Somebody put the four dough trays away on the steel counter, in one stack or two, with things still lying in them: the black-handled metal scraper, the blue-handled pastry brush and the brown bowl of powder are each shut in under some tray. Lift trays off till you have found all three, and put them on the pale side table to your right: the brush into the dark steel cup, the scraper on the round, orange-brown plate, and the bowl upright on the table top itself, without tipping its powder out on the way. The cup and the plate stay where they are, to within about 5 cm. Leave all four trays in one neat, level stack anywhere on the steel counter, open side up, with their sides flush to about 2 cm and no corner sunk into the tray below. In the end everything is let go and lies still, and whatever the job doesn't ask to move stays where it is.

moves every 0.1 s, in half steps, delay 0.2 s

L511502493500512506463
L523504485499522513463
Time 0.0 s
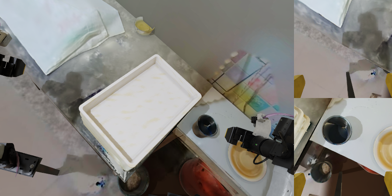C561 R626646292513588546597499476095 L407647346511588546598500479094

L546508471497540519481
L565512457495554526500
L585512446496568530500
L593510439498576532500
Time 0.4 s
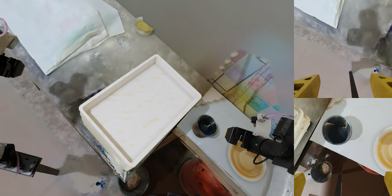C561 R626646292513588546597499476095 L415647344513589543592505462058

L599508436498580532500
L597508436500582531500
L594508433500582531500
L594506433502582531500
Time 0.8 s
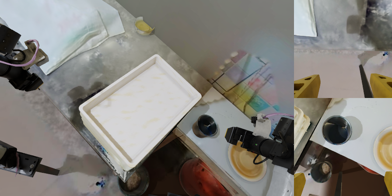C561 R626646292513588546597499476095 L434649335519591536565516426058

L590504426506582529500
L586504421508582529500
L583502417510584528500
L584502421510584528500
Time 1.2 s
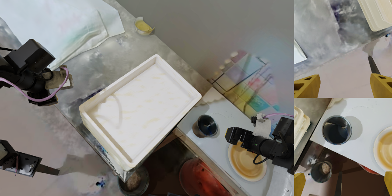C561 R626646292513588546597499476095 L453651322522594528522523405058

L585504423509584527500
L585504425509586527500
L590504428511586524500
L593502431512586522500
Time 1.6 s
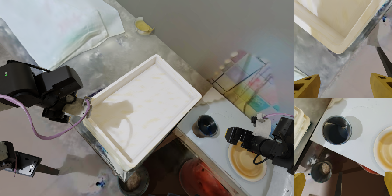C561 R626646292513588546597499476095 L471652308522595521474527407058

L588506441510574516500
L580512449509562512500
L551518467505538509500
L530522480502520508500
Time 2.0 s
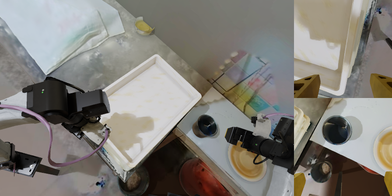C561 R626646292513588546597499476095 L488653297524596516438528427058

L510514491499508504500
L503506495
L499504498
L498504499
